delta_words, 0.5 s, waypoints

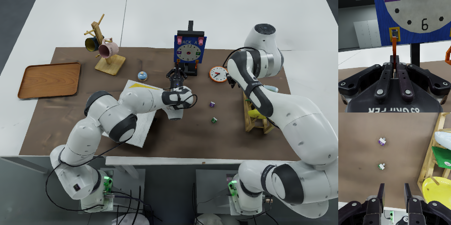R 318 850 567, -1 100 0, 99 0 11, 30. L 45 1022 822, 5 -10 99, 99 10 -4, 7. Camera 1145, 0 90 44, 100 0 0

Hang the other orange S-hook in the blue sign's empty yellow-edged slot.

R down 1 away 1 tipaway 0 close 1 L right 4 up 2 away 2 tipaway 1 open 17
